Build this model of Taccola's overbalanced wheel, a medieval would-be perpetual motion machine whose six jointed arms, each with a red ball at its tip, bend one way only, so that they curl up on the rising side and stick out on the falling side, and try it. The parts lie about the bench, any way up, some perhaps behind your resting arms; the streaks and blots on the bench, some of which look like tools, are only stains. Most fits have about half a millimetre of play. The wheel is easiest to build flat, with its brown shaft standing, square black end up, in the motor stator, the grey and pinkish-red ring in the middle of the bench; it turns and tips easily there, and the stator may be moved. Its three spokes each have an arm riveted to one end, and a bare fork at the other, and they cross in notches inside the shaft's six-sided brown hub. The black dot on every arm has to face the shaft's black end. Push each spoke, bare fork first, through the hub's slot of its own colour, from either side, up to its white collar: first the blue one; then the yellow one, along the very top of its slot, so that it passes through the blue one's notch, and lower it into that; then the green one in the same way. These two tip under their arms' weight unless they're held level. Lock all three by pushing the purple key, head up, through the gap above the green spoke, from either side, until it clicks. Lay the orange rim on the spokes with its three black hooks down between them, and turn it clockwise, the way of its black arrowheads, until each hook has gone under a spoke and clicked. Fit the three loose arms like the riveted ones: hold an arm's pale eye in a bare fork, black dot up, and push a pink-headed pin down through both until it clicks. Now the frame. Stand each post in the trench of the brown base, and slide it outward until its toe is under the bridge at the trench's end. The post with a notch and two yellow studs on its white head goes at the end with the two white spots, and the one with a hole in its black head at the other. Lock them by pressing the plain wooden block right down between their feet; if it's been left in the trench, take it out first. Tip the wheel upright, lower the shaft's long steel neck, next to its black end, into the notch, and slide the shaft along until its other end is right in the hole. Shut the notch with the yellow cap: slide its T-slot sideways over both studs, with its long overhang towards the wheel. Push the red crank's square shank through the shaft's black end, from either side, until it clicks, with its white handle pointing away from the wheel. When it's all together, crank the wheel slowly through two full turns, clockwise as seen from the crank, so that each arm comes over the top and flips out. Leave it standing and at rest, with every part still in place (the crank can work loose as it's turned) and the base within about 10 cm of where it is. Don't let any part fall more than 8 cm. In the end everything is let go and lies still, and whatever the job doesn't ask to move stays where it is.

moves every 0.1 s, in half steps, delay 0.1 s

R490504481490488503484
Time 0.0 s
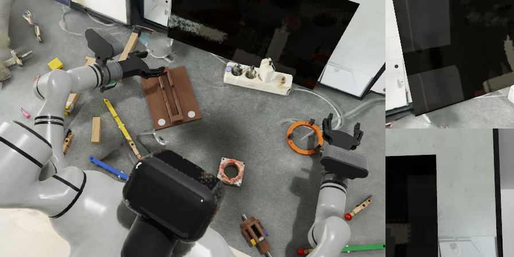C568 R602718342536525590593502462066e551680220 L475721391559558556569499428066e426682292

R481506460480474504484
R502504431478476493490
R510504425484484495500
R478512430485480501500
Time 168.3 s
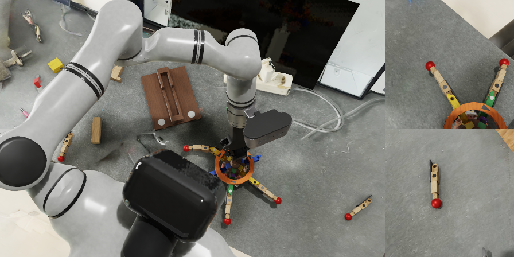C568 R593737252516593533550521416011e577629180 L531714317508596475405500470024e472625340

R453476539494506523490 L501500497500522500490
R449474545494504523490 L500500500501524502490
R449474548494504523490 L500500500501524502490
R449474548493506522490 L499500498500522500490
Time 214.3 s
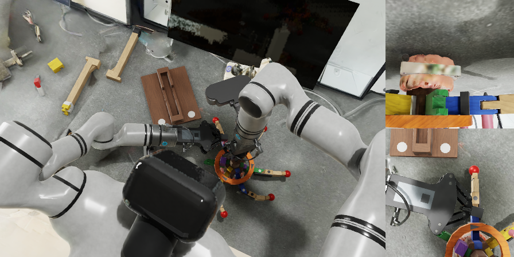C568 R530714317499600501595500531024e568618282 L527730334597526505495501600000e415678299

L497514499
L496520500
L496522500
L500500500500500500500
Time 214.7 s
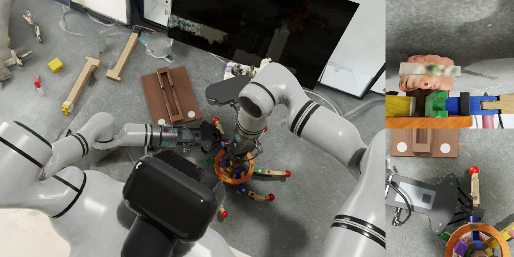C568 R530714317499600501595500531024e568618282 L527730334597524504495501600000e416678299

hold
hold
L500504500
L500504500
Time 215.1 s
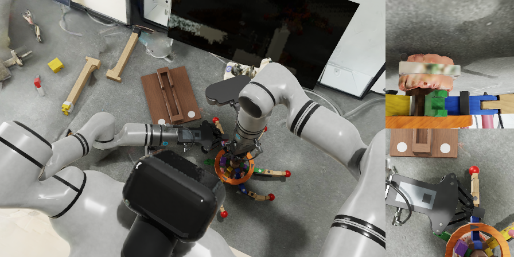C568 R530714317499600501595500531024e568618282 L527730335597524504495501600000e416678299

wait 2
L497492499
L495482498499498503500
L496488500
L494502501
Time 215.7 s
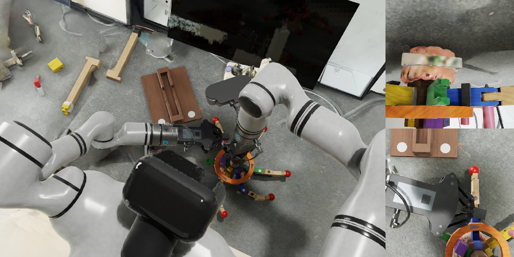C568 R530714317499600501595500531024e568618282 L527727334597525505495502600000e415677299

L498504501
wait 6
R501502497499498498514 L481496499
R501502497499498498512 L461490498
R501502497499500498509 L468494499
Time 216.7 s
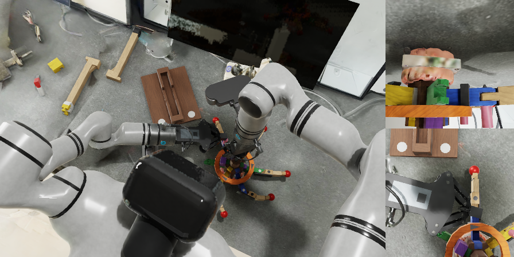C568 R530714317500600501595500531029e568618282 L525727334597525505495501600000e413677298

L487498500
R500468500 L500496500
R500438500 L500496500
R499452503
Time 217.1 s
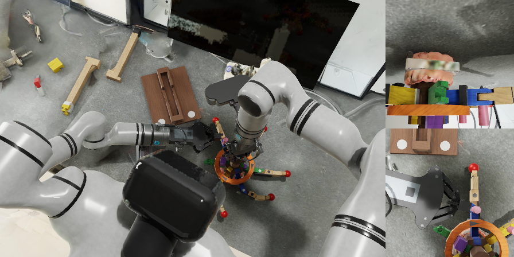C568 R530710317500600500595500531034e569617281 L522727334596526505494501600000e410676297

R503468501505488509516
R501464497509478518516
R507466501514478522510
R511476499514476522500
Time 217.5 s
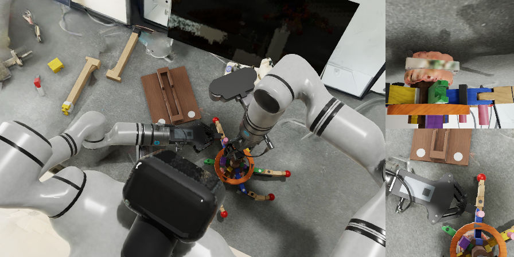C568 R530702317492600505590506542049e575614277 L522726334597526505494501600000e410676297

R512490498516478521500
R512498496519478522500
R515508494519478522500
R515514494519480522500
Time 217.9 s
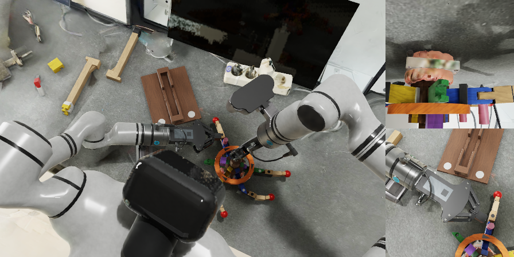C568 R531700316474596514579512561050e587618265 L522726334597525505494501600000e410676297

R512522493519480522500
R512526493520480521500
R512534493520482521500
R511542494522484520500
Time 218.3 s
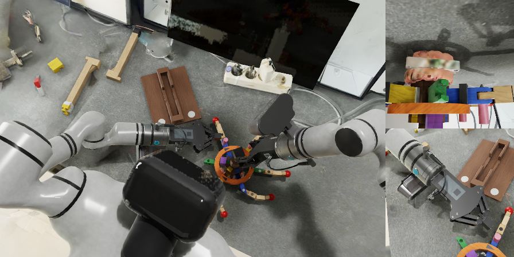C568 R534705315458588522564512576050e594628251 L522726334597525505494501600000e410676297

R506546494521486518500
R504544495517486516500
R502532499514490513500
R497526499510494510500
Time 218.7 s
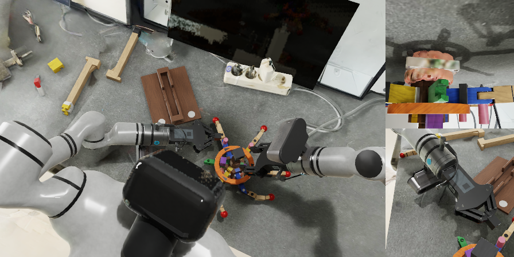C568 R536714314445579528552506585050e594640240 L522726334597525505494501600000e410676297

R497522499509496509500
R498518501506496508500
R499514503506498506500
R496512502505498504500
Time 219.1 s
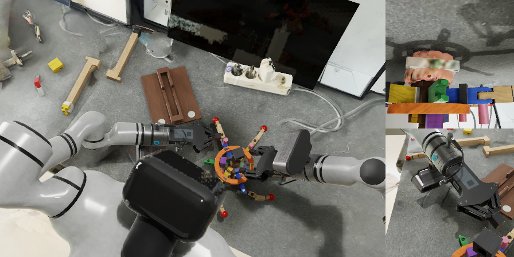C568 R536718314440574531549503587050e593646237 L522726334597525505494501600000e410676297

R498512501506496503500
R499510503506496503500
R497512499505498504500
R497506499
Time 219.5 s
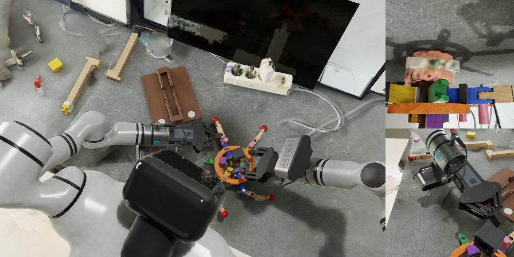C568 R536721314438571532546500589050e591649236 L522726334597525505494501600000e410676297

hold
hold
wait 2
L500456500
L500414500
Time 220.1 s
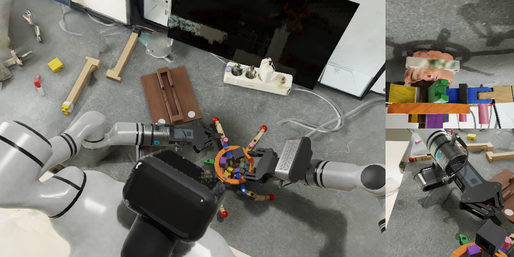C568 R536722314437571533546500589050e591650235 L522724334597525505494502600000e409675298

L496402502
L491408505
L493406504
L495406503e457440548
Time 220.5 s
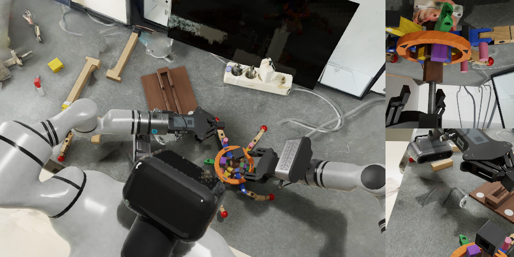C568 R535721314437570533546500589050e591650235 L523703334597524505494504600000e399666303

L496448505e478466527
L496488505507502501500
L497504504
hold
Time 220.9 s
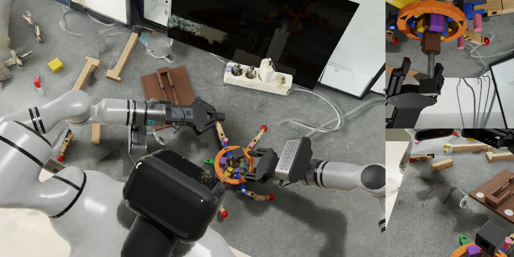C568 R535721314437570533546500589050e591650235 L522694334597525505495501600000e394660308

hold
hold
L499502503498498501500e499498503
L498500508491494500500e497494504
L493498517484490500500e495492503
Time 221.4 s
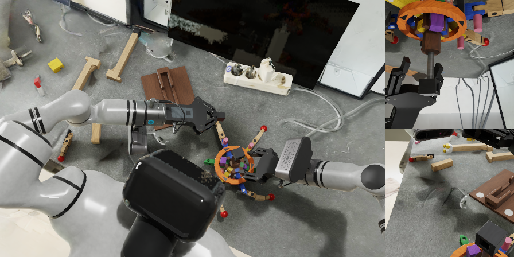C568 R535721314437570533546500589050e591650235 L522694335597525506493503600000e394660308

L487496527476484497500e492490502
L481498537469478496500e488488499
L474502545460474497500e487484500
L467504554454470495500e486482499
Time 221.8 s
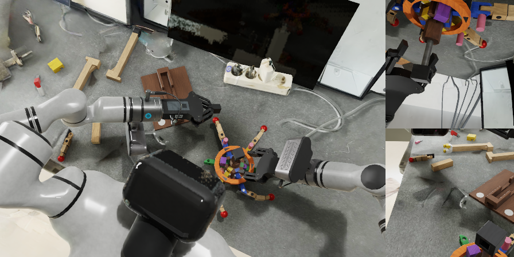C568 R535721314437570533546500589050e591650235 L519693341596525513481524595000e392658308

L461510562449466493500e484480500
L451518569444460493500e481476499
L441526572438454495500e481474499
L431532571434452492500e480470497
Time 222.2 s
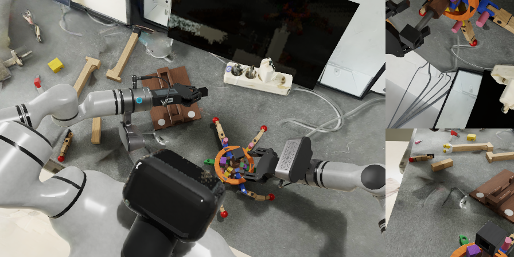C568 R535721314437570533546500589050e591650235 L510695354592528528461560570000e389654308

L423538568434448492500e480470497
L410550569429442490500e480468497
L401556560429440490500e480466497
L390564552429438490500e481464499
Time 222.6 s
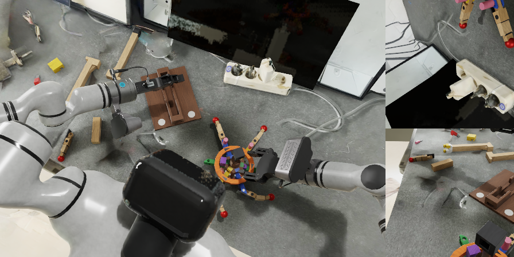C568 R535721314437570533546500589050e591650235 L494704368580540545450586512000e385647307

L381568541431434489500e483464498
L375574529432430491500e484464495
L368576512434428492500e485462497
L367572494435426489500e485460497
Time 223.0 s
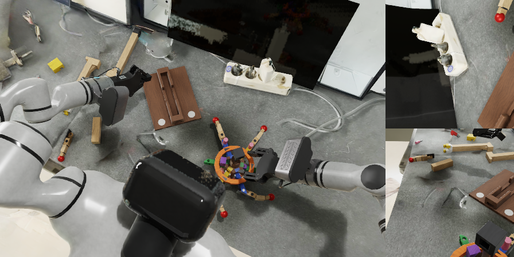C568 R535721314437570533546500589050e591650235 L473716376562558554465581453000e382641307

L366570479439426492500e487460498
L368566466440424494500e489462497
L372558451444424496500e490464498
L381548439448424496500e492462498
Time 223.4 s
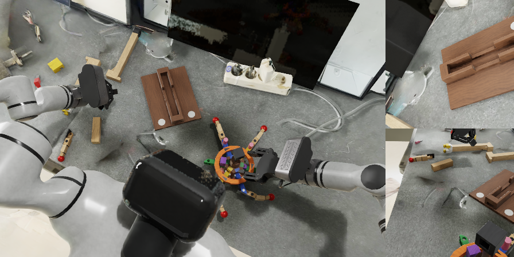C568 R535721314437570533546500589050e591650235 L443732371535581548517545412000e379633306

L389540428452428499500e494464497
L399532422455432501500e495466498
L411522418458434502500e496468497
L424514418462438502500e497470499
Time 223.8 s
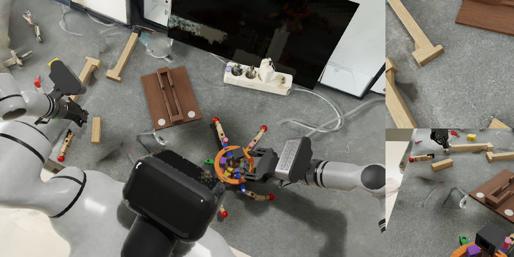C568 R535721314437570533546500589050e591650235 L421740356515594530564514424000e378626306

L435508421468442504500e497472499
L444504425471450504500e499474498
L456500431475458504500e499478498
L464496442480462504500e500482500
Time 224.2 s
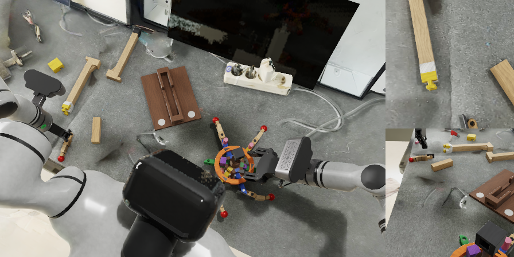C568 R535721314437570533546500589050e591650235 L409742340505599511589501454000e377620305

L475496452482470505500e500486500
L482496466488480504500e500490500
L490496481494490501500e500492500
L495498491e500496500
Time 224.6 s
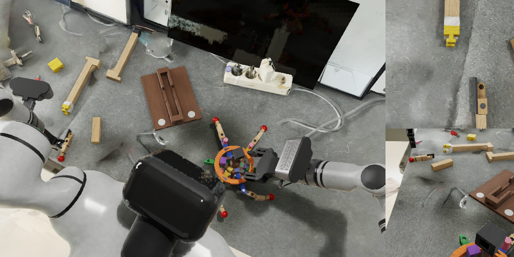C568 R535721314437570533546500589050e591650235 L405741332502600501596499472000e377618305

L496500497
hold
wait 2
L497502499499500503533
L497502499499500503533
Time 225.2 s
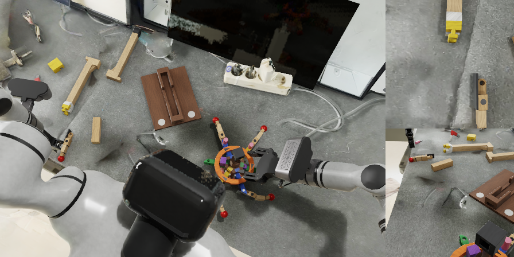C568 R535721314437570533546500589050e591650235 L404741331501600501596499474004e377617305

L502502499500500500525
L502502499500500500506
hold
hold
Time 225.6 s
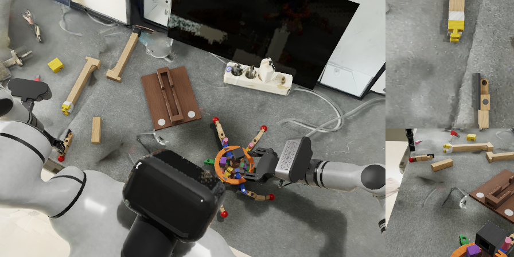C568 R535721314437570533546500589050e591650235 L404741331501600501596500474033e377618305

hold
L509512520
L516522539502502499500
L521522543
L514526526
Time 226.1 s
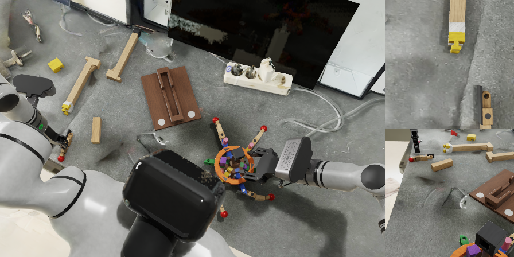C568 R535721314437570533546500589050e591650235 L405744336500600501596500473033e378622308

L509526518
L508522511
L508518511
L506510506
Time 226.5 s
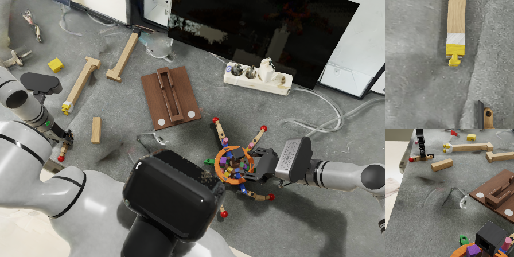C568 R535721314437570533546500589050e591650235 L407749340501600501596500473033e380627310

L503510501
L498512501
L500514500
L504514503
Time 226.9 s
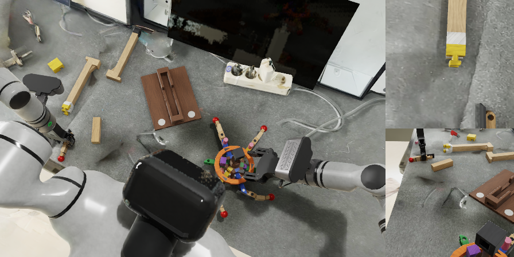C568 R535721314437570533546500589050e591650235 L407751340501600501596500473033e380630311

L503514501
L503508501499502498467
L501502502499502498467
L501500502500500500480
